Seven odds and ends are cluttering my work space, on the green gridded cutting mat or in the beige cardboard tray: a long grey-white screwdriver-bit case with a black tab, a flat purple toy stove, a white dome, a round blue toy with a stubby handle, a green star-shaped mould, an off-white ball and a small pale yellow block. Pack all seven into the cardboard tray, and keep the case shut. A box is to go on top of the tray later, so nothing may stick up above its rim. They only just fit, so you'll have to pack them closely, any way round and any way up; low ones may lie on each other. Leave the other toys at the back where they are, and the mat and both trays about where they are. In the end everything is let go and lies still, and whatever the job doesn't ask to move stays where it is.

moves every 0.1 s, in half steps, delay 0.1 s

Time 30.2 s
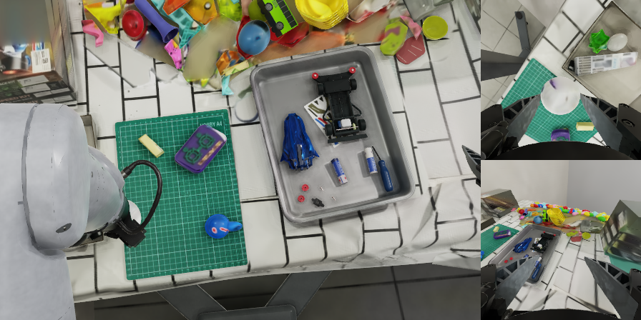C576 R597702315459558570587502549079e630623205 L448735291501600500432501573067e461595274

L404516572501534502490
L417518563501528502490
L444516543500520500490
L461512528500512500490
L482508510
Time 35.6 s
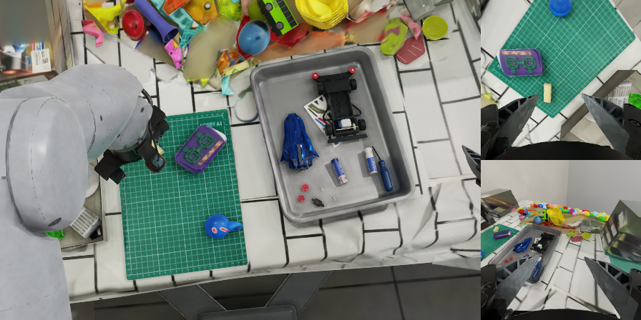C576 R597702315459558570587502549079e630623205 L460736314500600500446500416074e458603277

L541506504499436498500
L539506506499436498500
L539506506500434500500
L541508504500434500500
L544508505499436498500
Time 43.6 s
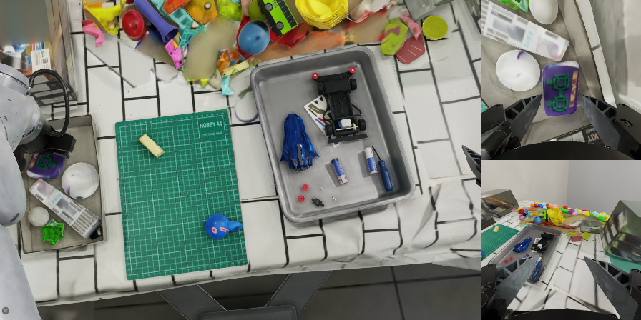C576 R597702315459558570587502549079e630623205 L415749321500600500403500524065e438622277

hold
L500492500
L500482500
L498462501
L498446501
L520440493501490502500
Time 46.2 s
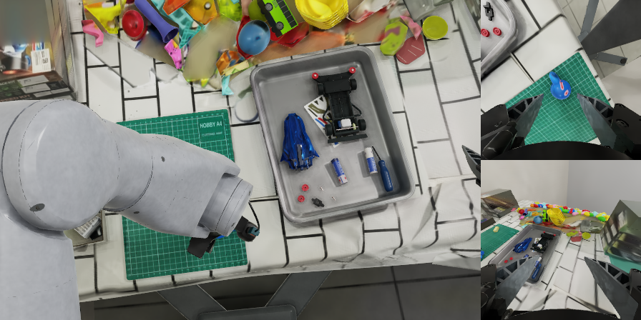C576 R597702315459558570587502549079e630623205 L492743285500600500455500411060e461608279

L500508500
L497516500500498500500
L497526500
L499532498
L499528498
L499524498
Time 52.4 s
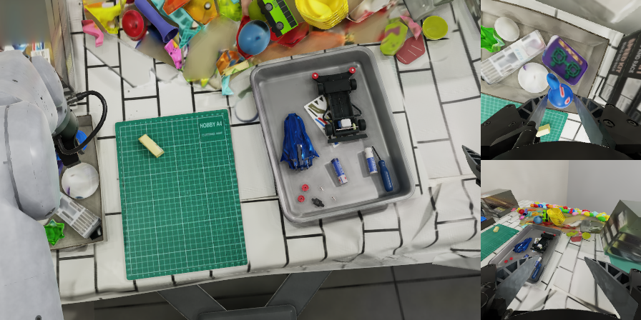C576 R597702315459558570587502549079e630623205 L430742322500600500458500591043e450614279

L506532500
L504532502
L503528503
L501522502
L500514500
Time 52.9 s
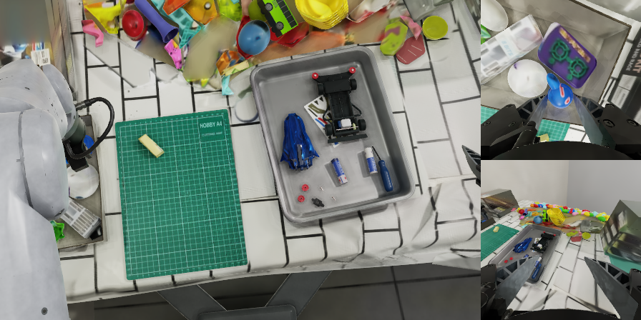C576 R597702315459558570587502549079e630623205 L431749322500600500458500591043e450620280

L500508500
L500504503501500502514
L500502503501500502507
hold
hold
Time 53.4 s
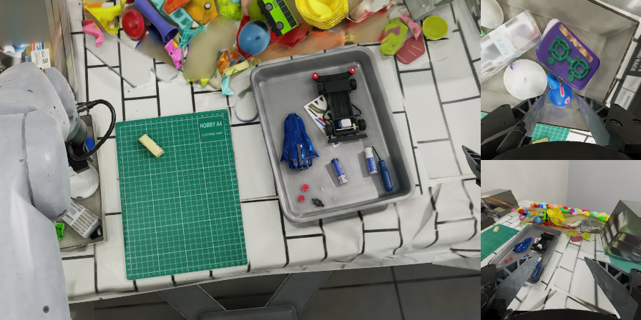C576 R597702315459558570587502549079e630623205 L431750322500600500458500591050e450621280

hold
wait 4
L500492500
L500484500
L498462504
L498448504
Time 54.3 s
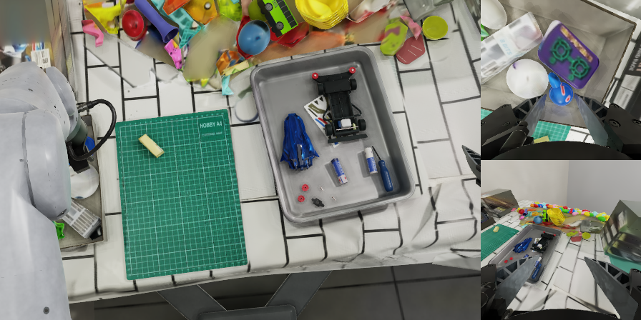C576 R597702315459558570587502549079e630623205 L431747321500600500457500590050e451618280

L505442506500494500500
L514444504500488500500
L526458506502466499495
L535470507502446499495
L541484507500438500494
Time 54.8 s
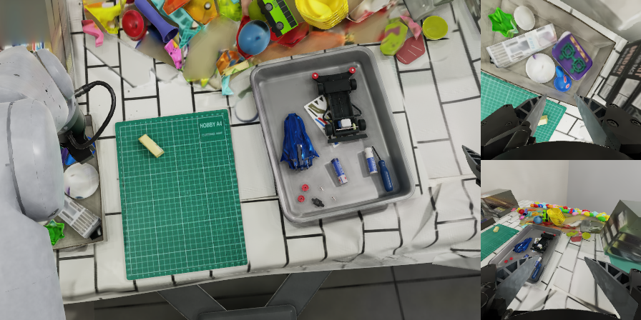C576 R597702315459558570587502549079e630623205 L435736322500600500435500576046e452609278

L543492507500436500500
L546496505502438499494
L545498506502438499495
L545500506500438500494
L544502505500436500500
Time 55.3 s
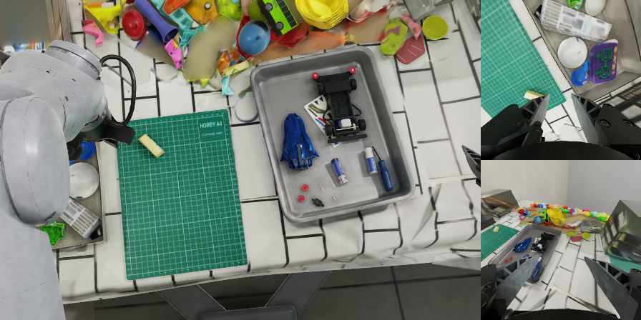C576 R597702315459558570587502549079e630623205 L446736323499600500403499524037e454607278

L545506503502436499500
L541508502500438500500
L541514499499438498500
L541518502500438500500
L533524501500438500500
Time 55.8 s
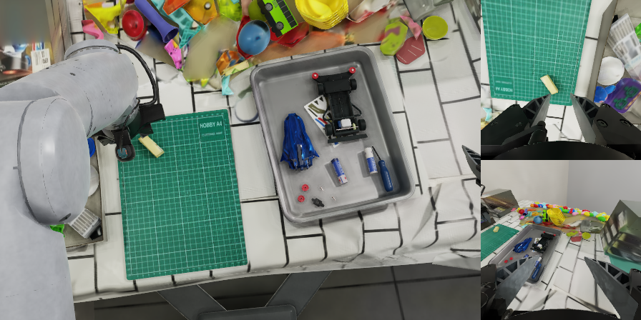C576 R597702315459558570587502549079e630623205 L456739323500600500407500462035e457609279

L530530501500438500500
L517532501500446500500
L510530499502456499500
L500516500500476500500
L497506500
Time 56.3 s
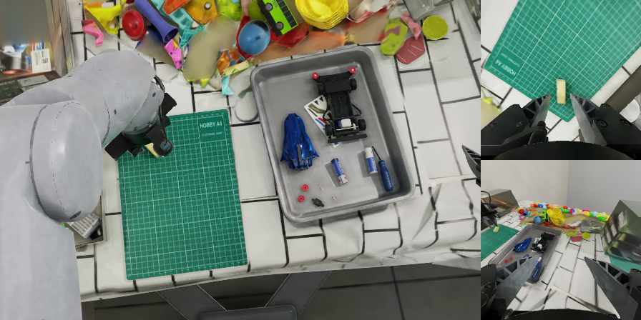C576 R597702315459558570587502549079e630623205 L461745323500600499432499427035e458615280

L498500504
hold
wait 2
L498508501
L498516501
L498522501
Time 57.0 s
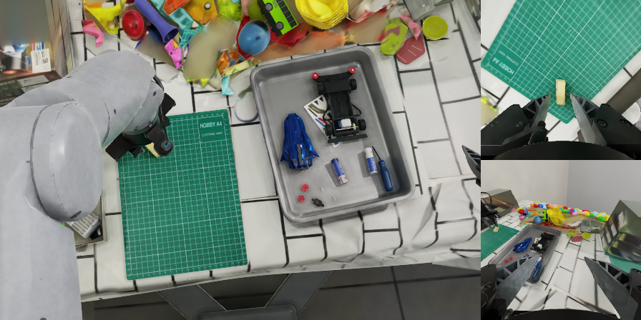C576 R597702315459558570587502549079e630623205 L461747323500600499432499427035e457617281

L498524501
L498518501
L498510501
L498502501503500500473
L498500501503500500473
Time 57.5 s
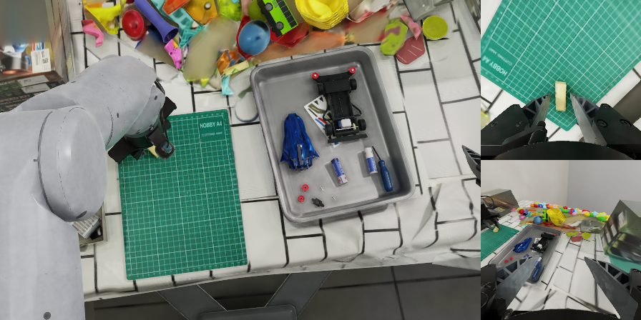C576 R597702315459558570587502549079e630623205 L461751323500600500432500426022e457620281

L498498501501500502486
L498496504501500502492
L500496503500500500492
L498498501500500500492
hold
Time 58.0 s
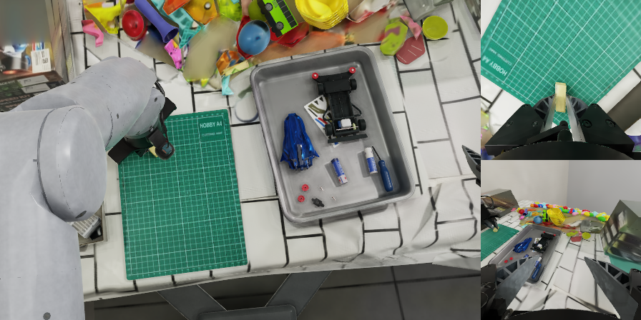C576 R597702315459558570587502549079e630623205 L461750323500600500432500426016e457619281

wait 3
L500490500
L500482500
L501462502
L500446500
L484434487
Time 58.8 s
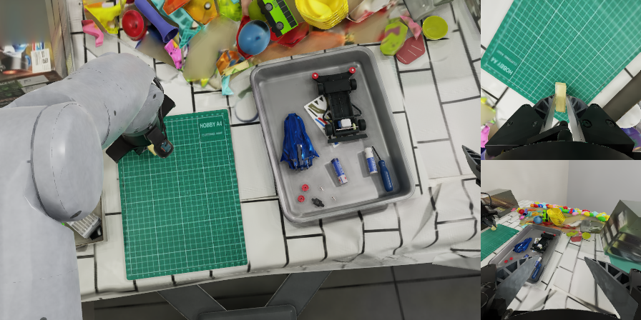C576 R597702315459558570587502549079e630623205 L461743323500600500432500426016e456613280

L468430472500498500490
L433456441500492500490
L408484418500490500490
L395504400497488500490
L401508403499486498490
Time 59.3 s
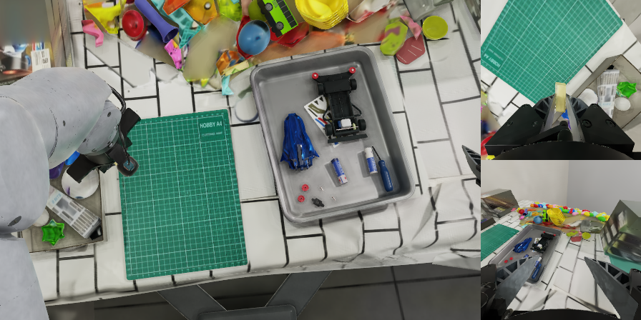C576 R597702315459558570587502549079e630623205 L443735308500600501436501423016e448600275

L413512414498488501490
L426514426498490501490
L448510449499494498490
L463508463499494498490
L484504485
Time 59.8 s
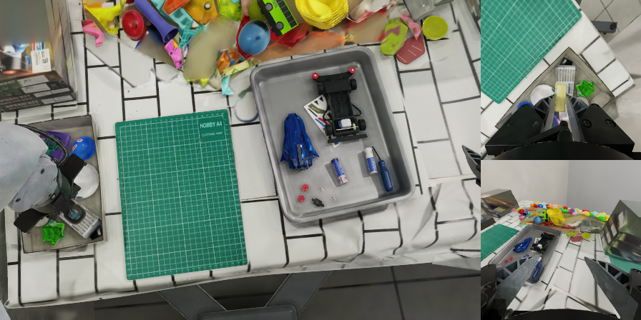C576 R597702315459558570587502549079e630623205 L427738292500600500442500419016e439598271

L495502494
hold
hold
L502504496
L505506493500498500490
L505512493
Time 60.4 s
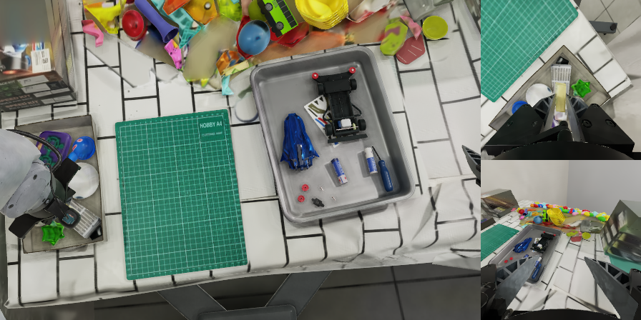C576 R597702315459558570587502549079e630623205 L426738291500600501443500418016e438599271

L505516496
L502520499
L502524499
L502522499
L503520497
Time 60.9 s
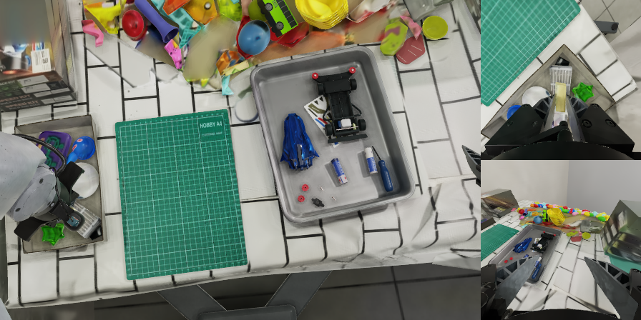C576 R597702315459558570587502549079e630623205 L426743291500600500443500418016e438602272

L502514499
L500510497
L502506499500498500514
L502504499500500500511
L502502499500500500508
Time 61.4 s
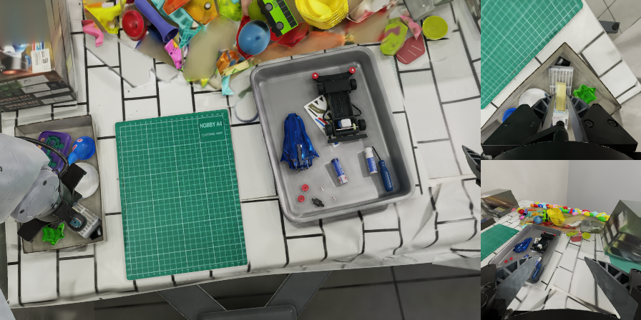C576 R597702315459558570587502549079e630623205 L427745291500600500443500418026e437604273

hold
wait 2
L500492497
L502482499
L497462503
L495446504
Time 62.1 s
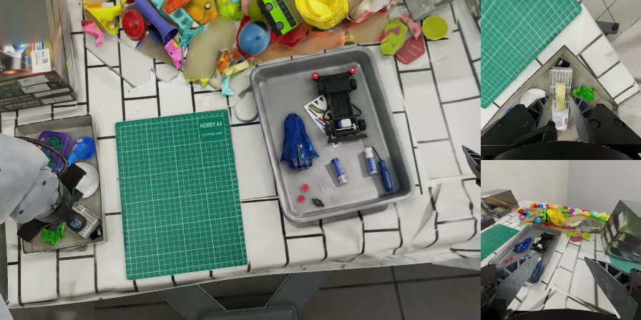C576 R597702315459558570587502549079e630623205 L427741290500600500444500417027e437600271

L477436520500490500534
L462432533500478500534
L461422534501470502538
L470412526501470502521
L474436525504478502510
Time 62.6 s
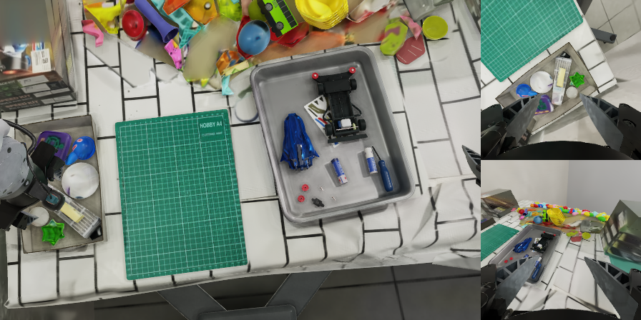C576 R597702315459558570587502549079e630623205 L420723295500600499461499408077e436590266

L474466525503486500500
L484488512500492500500
L492496507
hold
hold
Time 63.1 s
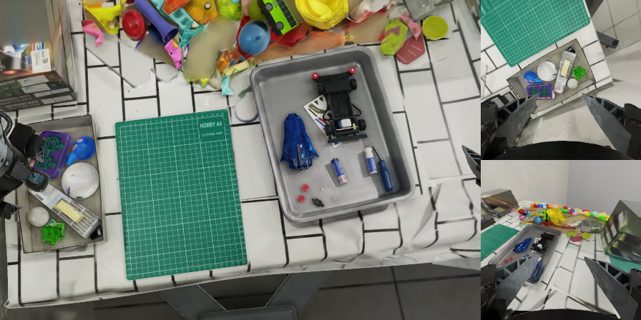C576 R597702315459558570587502549079e630623205 L417719298500600500467500406078e436587263

hold
hold
hold
hold
hold
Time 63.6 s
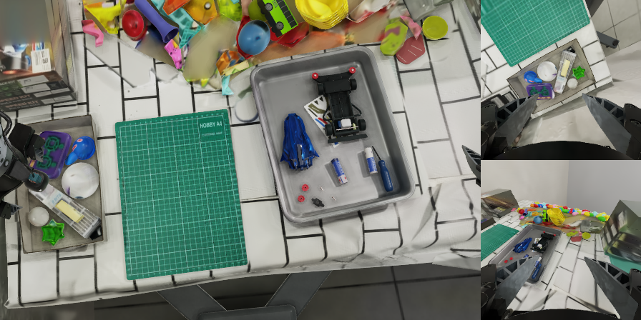C576 R597702315459558570587502549079e630623205 L417719298500600500467500406078e436587263

hold
hold
hold
hold
hold
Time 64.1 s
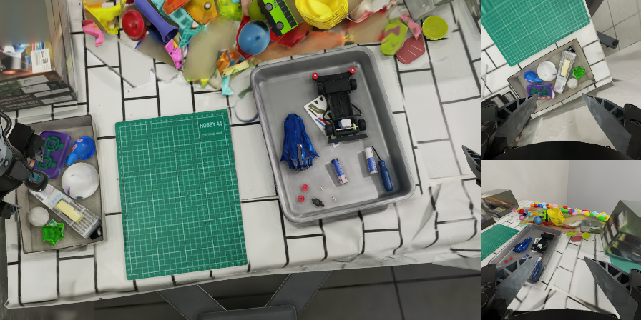C576 R597702315459558570587502549079e630623205 L417719298500600500467500406078e436587263

done
